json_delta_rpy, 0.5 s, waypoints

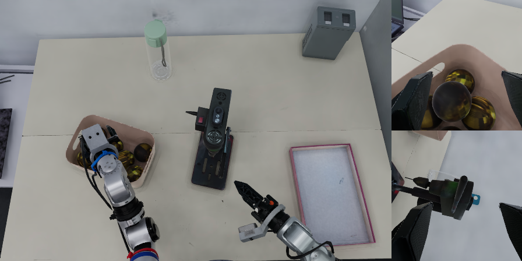R 265 -49 232, 69 70 -18, -1 26 97, 68. L 427 338 148, 77 44 -46, 50 -87 0, 67. Camera 55 58 1079, 39 0 -92, 3 -100 1

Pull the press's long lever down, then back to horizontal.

{"done": true}
